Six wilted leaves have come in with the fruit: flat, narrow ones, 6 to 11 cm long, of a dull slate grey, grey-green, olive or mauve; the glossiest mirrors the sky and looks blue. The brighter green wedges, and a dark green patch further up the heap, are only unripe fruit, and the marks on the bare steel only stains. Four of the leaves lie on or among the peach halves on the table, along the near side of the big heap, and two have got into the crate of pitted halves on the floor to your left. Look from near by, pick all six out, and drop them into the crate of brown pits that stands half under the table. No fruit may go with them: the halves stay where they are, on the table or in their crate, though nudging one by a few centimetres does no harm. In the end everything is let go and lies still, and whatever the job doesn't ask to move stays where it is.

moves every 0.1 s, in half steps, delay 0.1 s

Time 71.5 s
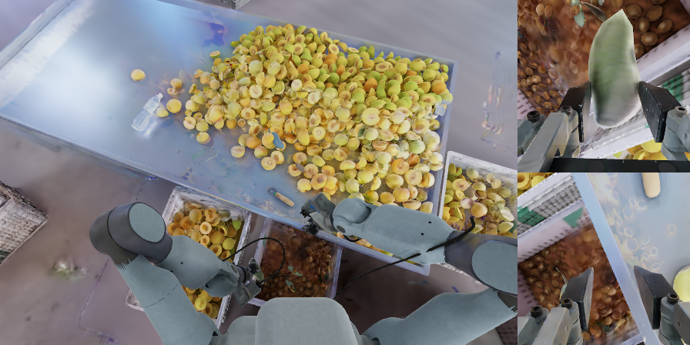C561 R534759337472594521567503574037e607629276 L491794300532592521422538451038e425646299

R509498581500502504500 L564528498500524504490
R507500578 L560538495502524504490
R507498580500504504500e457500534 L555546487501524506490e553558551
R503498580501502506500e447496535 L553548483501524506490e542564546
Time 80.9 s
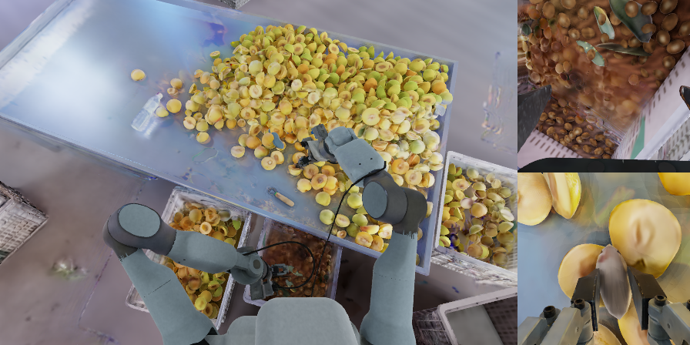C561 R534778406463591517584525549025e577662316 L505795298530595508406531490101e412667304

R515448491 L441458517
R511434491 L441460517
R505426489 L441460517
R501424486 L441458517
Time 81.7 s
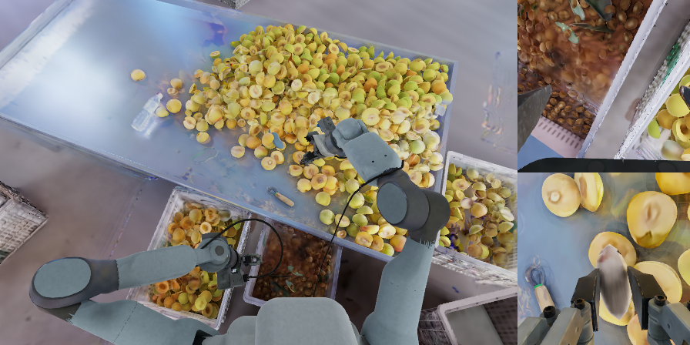C561 R537760400463591516584526548025e580649309 L480777304530595508405531490101e386661268

R501494506 L448462521
R501492506 L456466520
R499492506 L465472515e475538446
R499492506 L471478513e480536458
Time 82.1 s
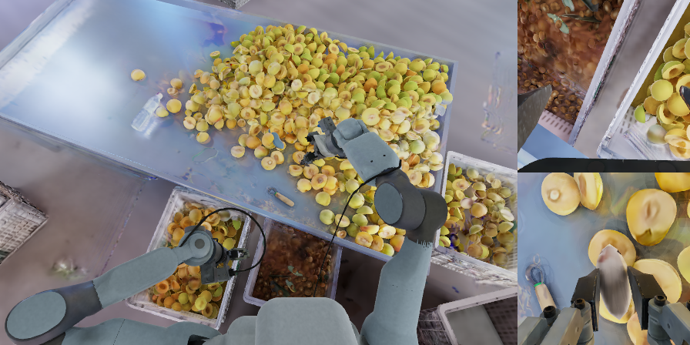C561 R537760400463591516584525548025e578648309 L471770307530595508405530490101e379667254

R498494504 L479482510
R498496504 L481484510
L485488507
L489490507
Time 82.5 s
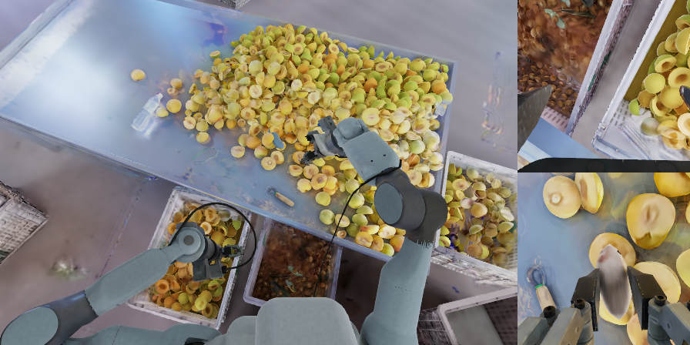C561 R537759401463591517584525548025e578648309 L467767309530595509405531490101e376672248

L490492505
L490494503
L492494503
L492494503
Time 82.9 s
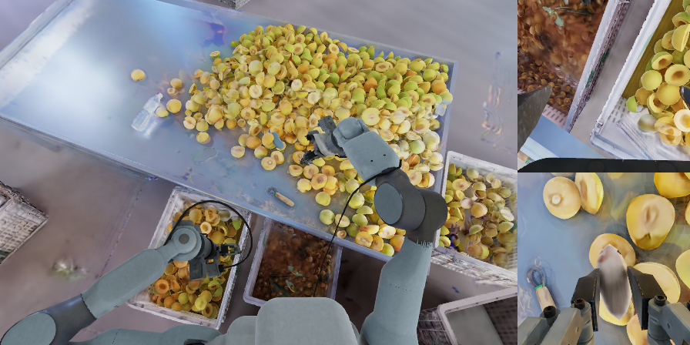C561 R537759401463591517584525548025e578648309 L465766309530595509405531490101e375674246

L490494503
L494496503
hold
hold
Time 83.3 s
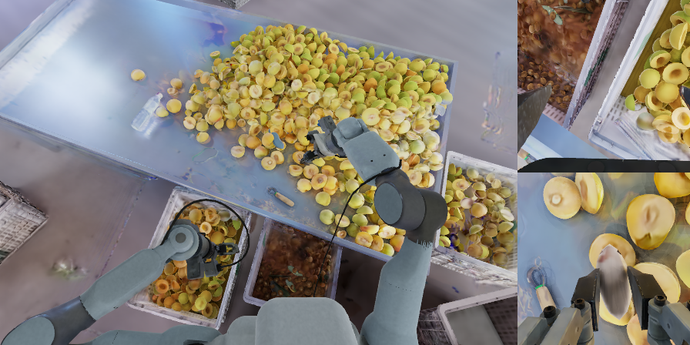C561 R537759401463591517584525549025e578648309 L464765310530595509405531490101e375676244

hold
R501500492
R501500484
R499498464500500498490
R499498450
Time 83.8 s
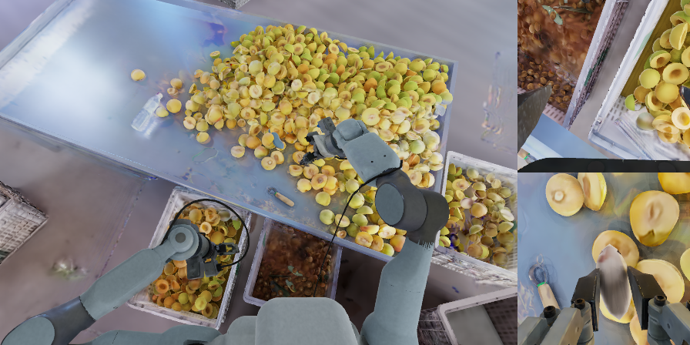C561 R536759398463591517584525549025e578646307 L464765310530595509405531490101e375676244

R498500434500500496490
R499502424
R497500418
R499502420500502498490
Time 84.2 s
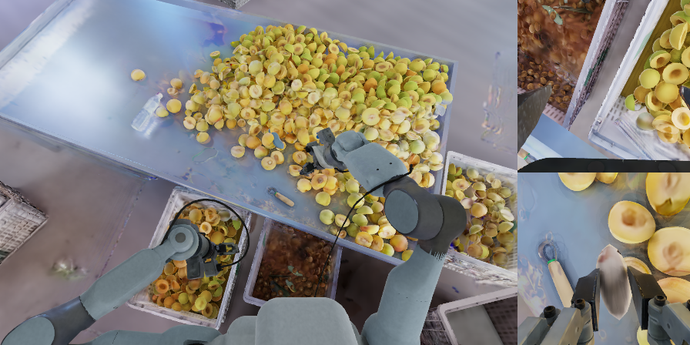C561 R535759384465592518584523549025e580637299 L464765310530595509405531489101e375676244

R499502420500502496490
R497502418e530470457
R497500420500500496490e538474458
R493498420
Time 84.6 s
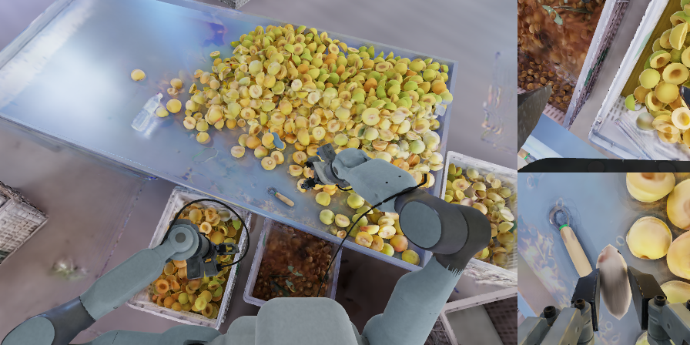C561 R536759372468593519586520547025e583630292 L464765310530595509405531490101e375676244

R489498419
R495500420500500498490
R497500420502500496490
R497500420e530484459
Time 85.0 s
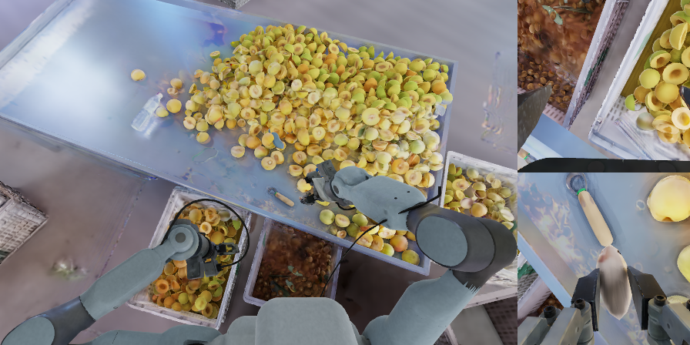C561 R534758357469593520586519548025e587625284 L464765310530595509405531490101e375676244

R497502420500500496490e539488460
R491500421
R489498421
R495498422500500498490
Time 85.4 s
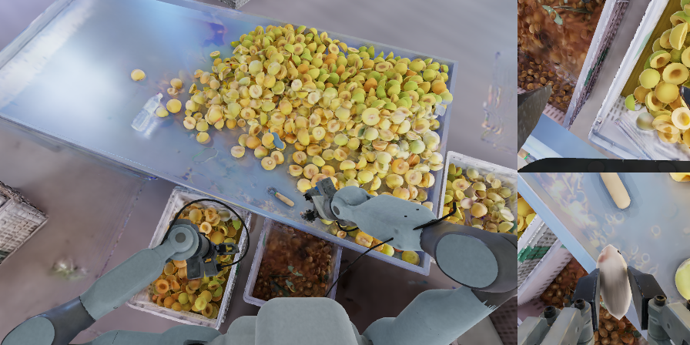C561 R534758340471594521587516547025e592621275 L464765310530595509405531490101e375676244

R495498422502500496490
R495498422e522490460
R495504420500498496490e529498467
R493508424
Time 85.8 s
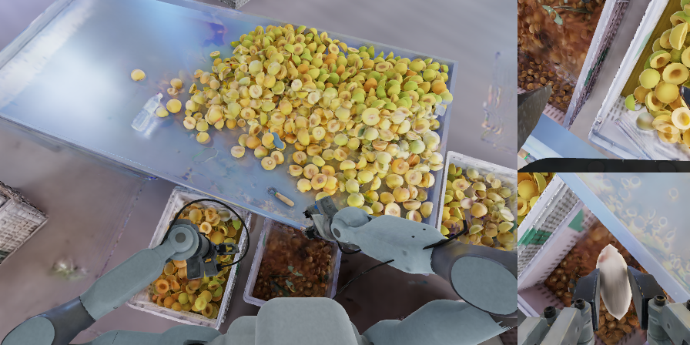C561 R534758327474594522587514547025e593618268 L464765310530595509405531490101e375676244

R492520430500498498490
R494532438502500498490
R497546440e507516532
R499556442498498496490e511528553
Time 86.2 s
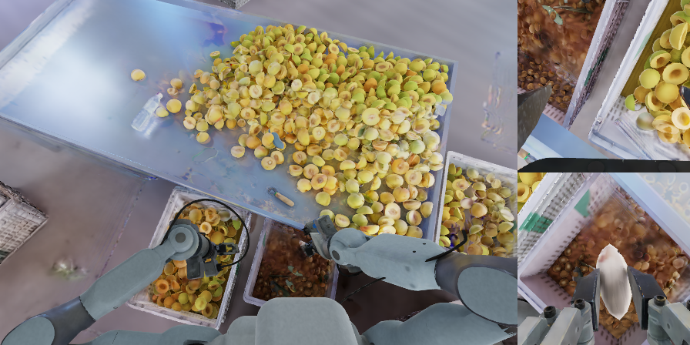C561 R532763316475594524588512546025e594618267 L464765310530595509405531490101e375676244

R495558444498498496490
R495558446
R497560444500498496490e503550578
R499560444e512566587
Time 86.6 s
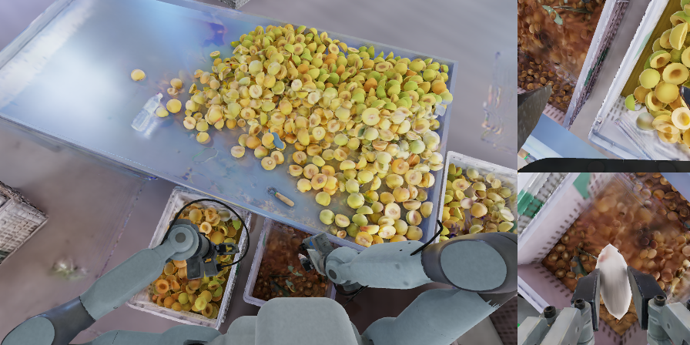C561 R532774307478594524588509547025e593624279 L464765310530595509405531490101e375676244

R491560449498500498490
R496562460
R498568474e494588587
R503572484500500496490e505602582
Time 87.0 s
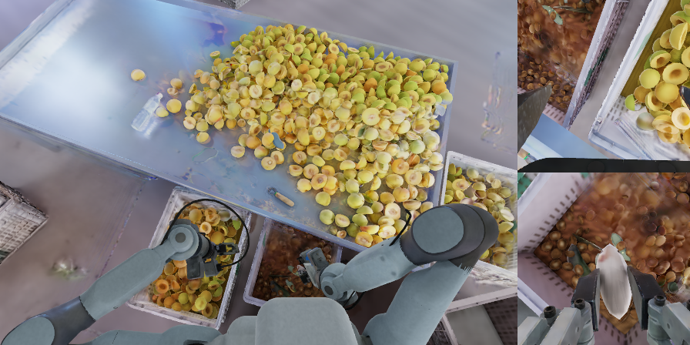C561 R532787299479595525588507547025e590637296 L464765310530595509405531490101e375676244

R499574490
R496572496500500498490
R502574502e487592551
R502568502500502496490e502590542
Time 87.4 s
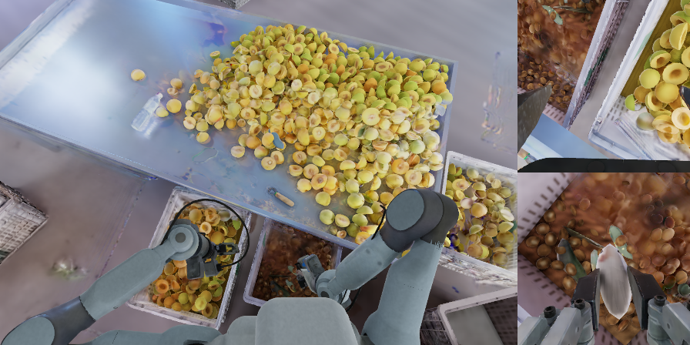C561 R531801298481595525588505547025e587655310 L464765310530595509405531490101e375676244

R502544500
R496534500500500500531
R498534502502500500531e509550513
R502536502500500498526e519554510
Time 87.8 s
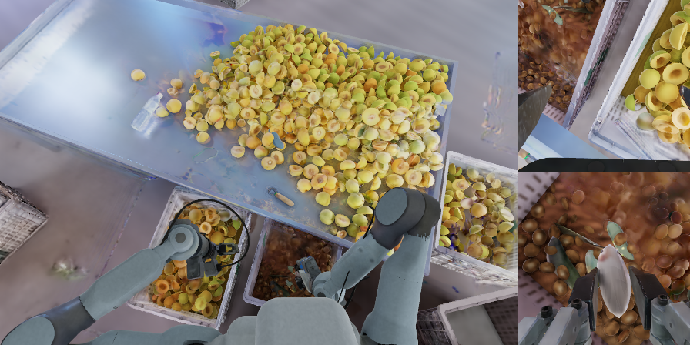C561 R532811298483595526589504546037e587667316 L464765310530595509405531490101e375676244

R500522500498502500509
R498516502
R498516502
R500516502e518532502
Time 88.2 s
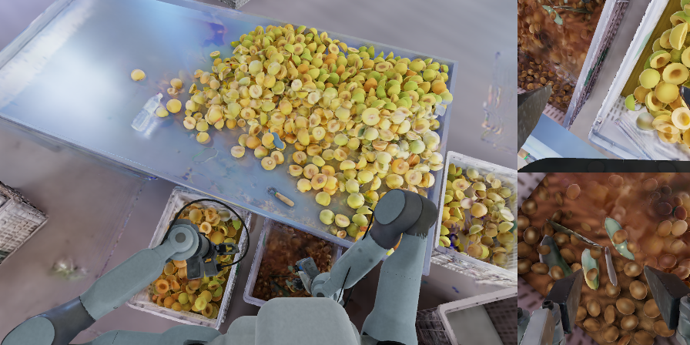C561 R532816298483595525589504545054e589675317 L464765310530595509405531490101e375676244

R500512502e524530500
R498510500
R498510500
R498510502
